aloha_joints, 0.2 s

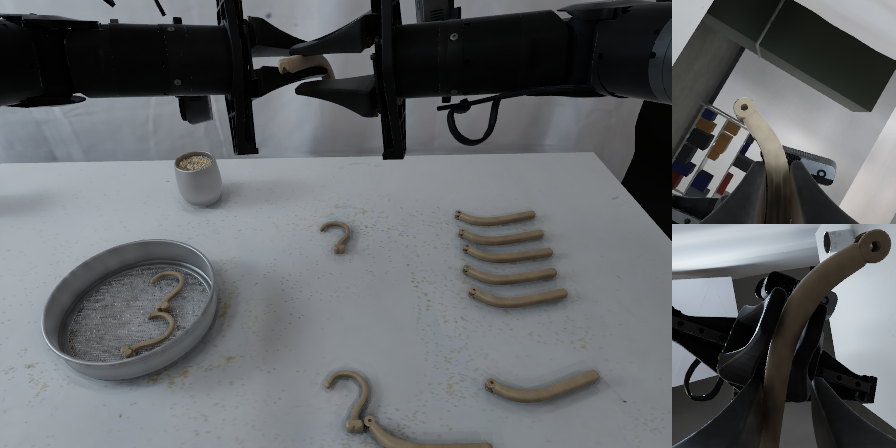R joints 15 103 -82 90 61 -7, 395 0 335, 26 95 -16, -15 -13 -98, 28. L joints -17 105 -86 -93 55 -15, 434 1 327, 35 -92 -15, 50 5 87, 12. Camera 2 -16 485, 77 -1 -64, -2 -100 -1
[-0.291, 1.825, -1.494, -1.623, 0.968, -0.260, 0.12, 0.266, 1.794, -1.426, 1.563, 1.065, -0.115, 0.28]

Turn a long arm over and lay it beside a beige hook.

[-0.281, 1.812, -1.478, -1.620, 0.982, -0.231, 0.00, 0.252, 1.788, -1.418, 1.566, 1.085, -0.072, 0.30]
